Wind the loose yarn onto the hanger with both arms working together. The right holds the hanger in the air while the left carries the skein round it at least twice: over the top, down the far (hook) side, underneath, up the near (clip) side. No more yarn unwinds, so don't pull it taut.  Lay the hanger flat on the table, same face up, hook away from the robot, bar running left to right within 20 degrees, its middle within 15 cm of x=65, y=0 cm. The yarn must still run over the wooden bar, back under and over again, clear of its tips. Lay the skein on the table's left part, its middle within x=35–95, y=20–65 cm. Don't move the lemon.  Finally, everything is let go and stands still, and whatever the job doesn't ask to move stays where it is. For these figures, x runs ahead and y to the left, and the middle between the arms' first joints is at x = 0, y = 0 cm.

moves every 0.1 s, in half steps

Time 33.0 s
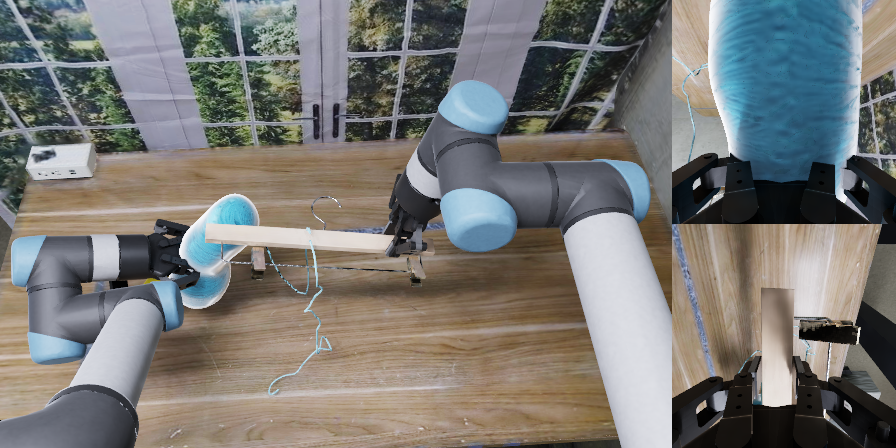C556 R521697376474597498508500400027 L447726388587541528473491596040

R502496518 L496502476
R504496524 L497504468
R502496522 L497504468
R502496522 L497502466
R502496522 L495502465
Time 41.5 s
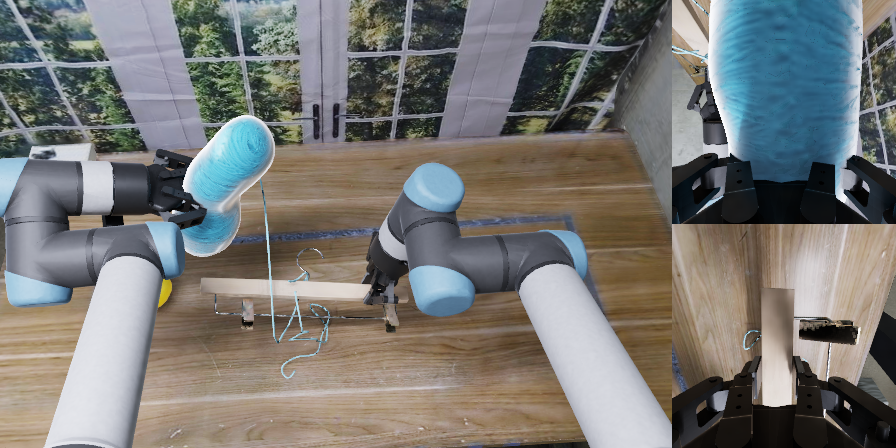C556 R514729371474597498508500400027 L457684391587541528473491596040

R505476492 L491528509
R507476495 L491530509
R507474495 L491532507
R506474497 L491532507
R504478498 L493524505
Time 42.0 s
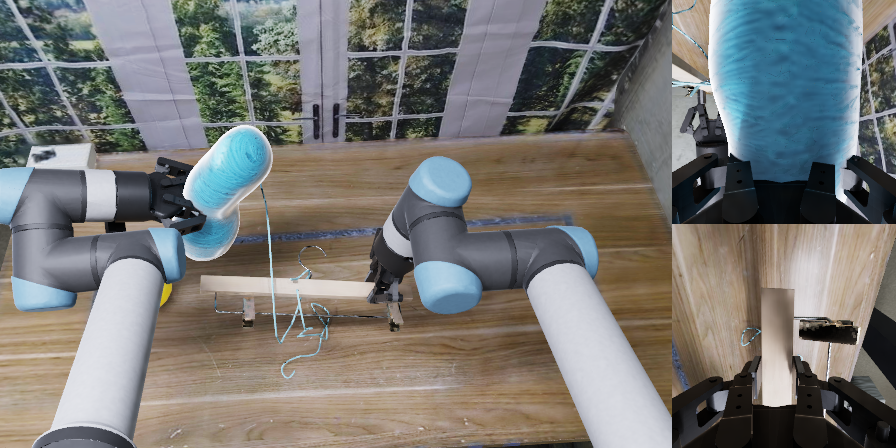C556 R515724370474597498508500400027 L455691393587541528473491596040

R504478500 L493524505
R504476500 L492528501
R506472501 L490534501
R506472501 L490534501
R506472503 L492532501
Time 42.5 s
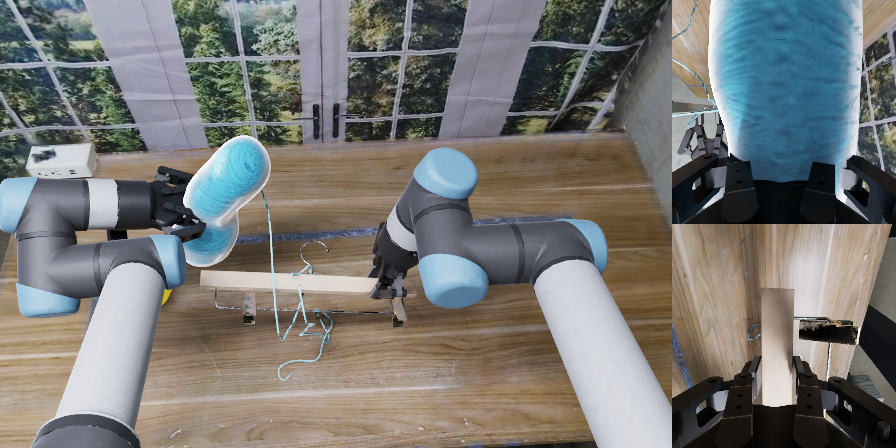C556 R516719369474597498508500400027 L454697394587541528473491596040

R506472503 L492534501
R504478502 L494526501
R504478502 L492526501
R504476502 L492528497
R506470505 L490534497
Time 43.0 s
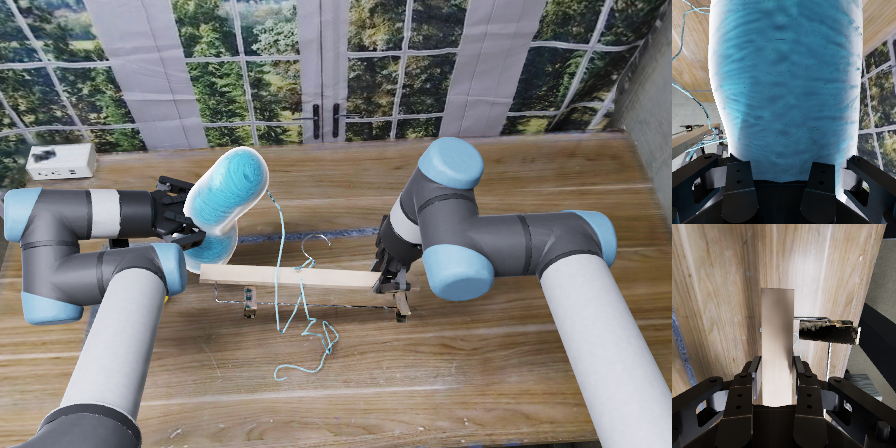C556 R517714369474597498508500400027 L453704394587541528473491596040

R506470505 L492534497
R506472505 L492532499
R506472503 L492534497
R506478503 L492526497
R505478507 L492526495
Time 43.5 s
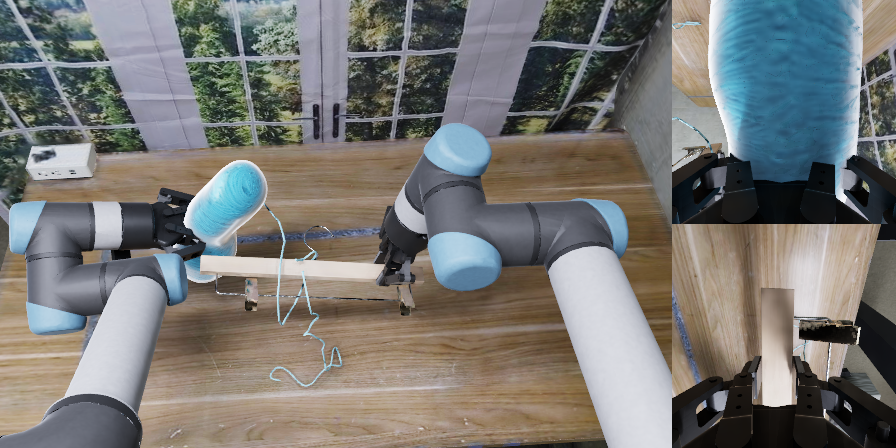C556 R518708370474597498508500400027 L451711393587541528473491596040

R505476509 L491526493
R505472511 L491532491
R505476509 L491532491
R505476509 L493532491
R507478509 L491532491
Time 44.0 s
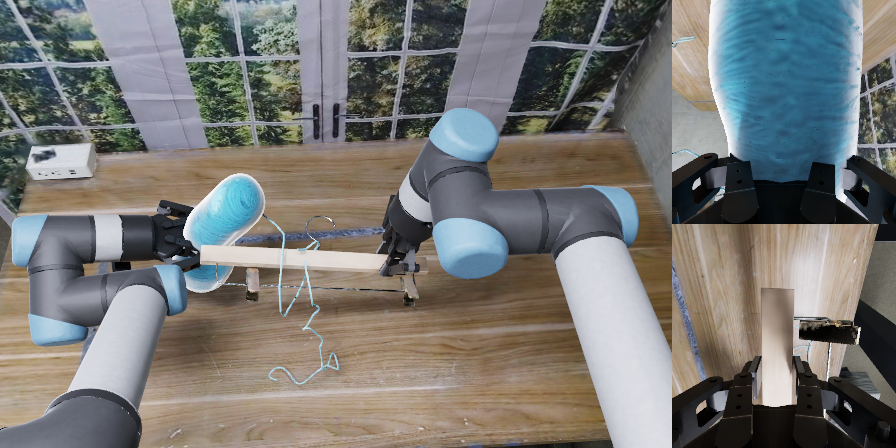C556 R519703371474597498508500400027 L450717391587541528473491596040

R505482509 L493526493
R505488513 L493524489
R502488516 L496522483
R504486520 L494526477
R504486520 L494524477
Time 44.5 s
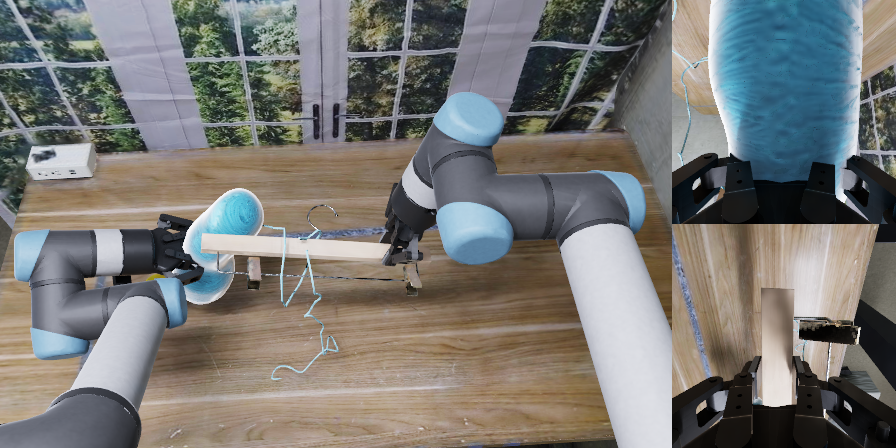C556 R520699373474597498508500400027 L449723389587541528473491596040

R504488520 L494524477
R502488520 L494522477
R502492516 L496516483
R502498520 L496510480
R502502524 L498508476
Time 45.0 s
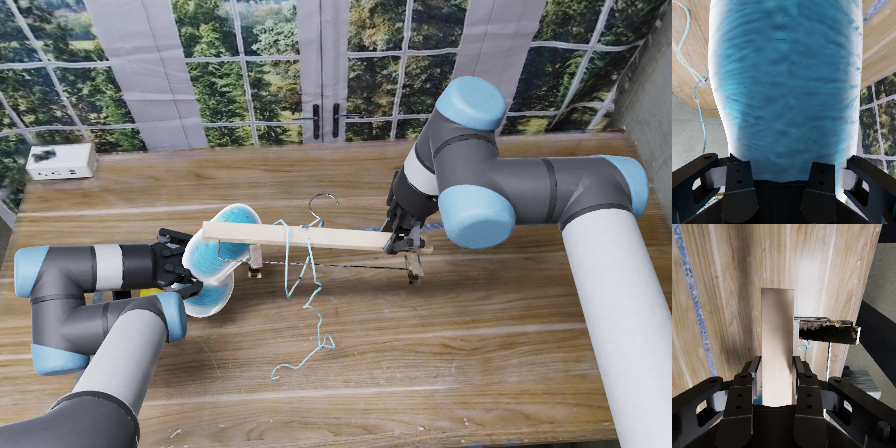C556 R520696376474597498508501400027 L448727384587541528473491596040

R499502530 L499508468
R499502528 L499508468
R499504528 L499506468
R499504528 L499506468
R500504522 L498502476
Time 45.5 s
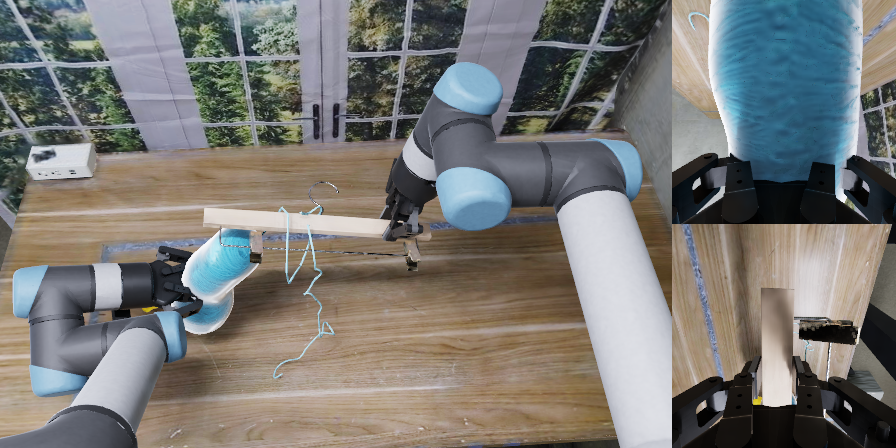C556 R520695383474597499508501400027 L449730377587541528473491596040

R500508522 L499502474
R500512524 L501500474
R497514532 L501502466
R497514532 L501500468
R497514532 L501502466
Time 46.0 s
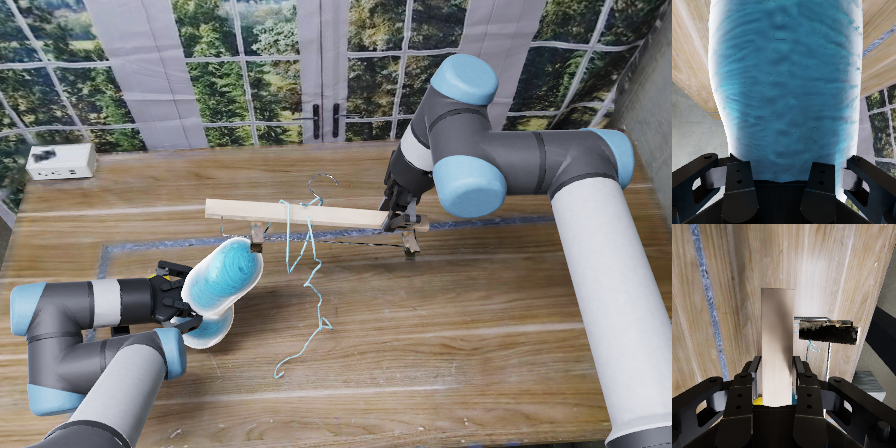C556 R520697388474597498508500400027 L449732370587541528473491596040

R497514530 L503502468
R498512526 L502500474
R496518524 L502496476
R494524522 L502492476
R494530524 L505490472
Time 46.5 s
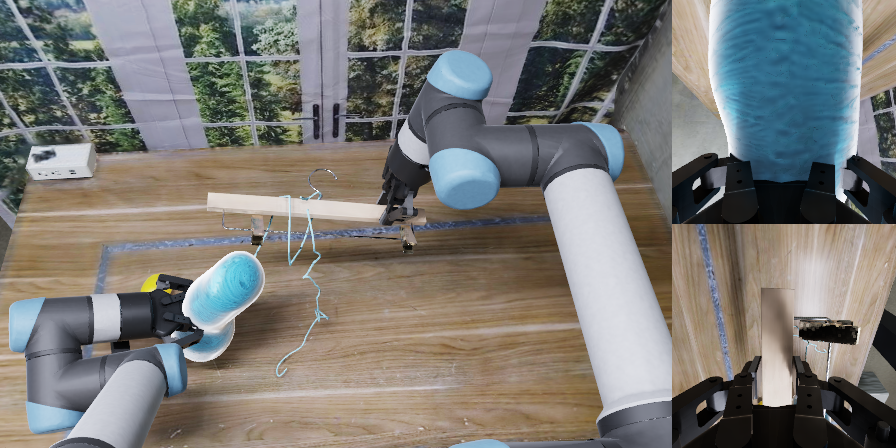C556 R519700393474597498508500400027 L450732364587541528473491596040

R494530524 L505488472
R492532525 L505488470
R492530525 L505490470
R492524519 L504492478
R493526513 L504488484
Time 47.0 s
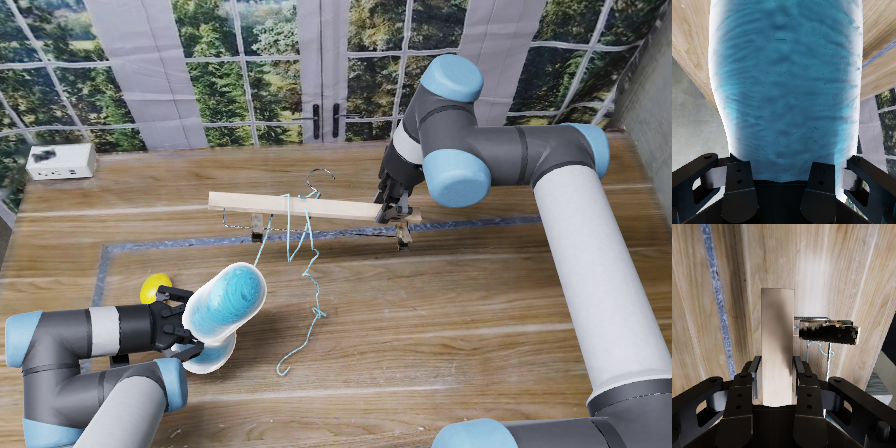C556 R518705397474597498508500400027 L451730358587541528473491596040

R491530509 L503480488
R489538507 L503476486
R489538507 L505476486
R489540507 L506476484
R489540507 L506476484
